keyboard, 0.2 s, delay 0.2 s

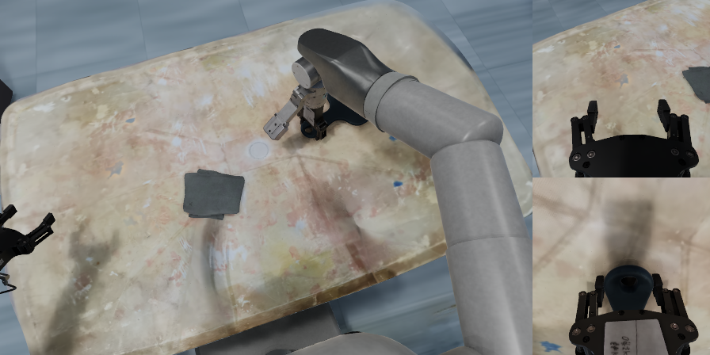R 119 800 500, 7 100 4, -62 1 79, 55. L -429 611 193, 19 41 89, 98 0 -21, 69. Camera 820, 0 91 41, 100 0 0

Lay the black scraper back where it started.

R> a4 r9 s25 q7 x41
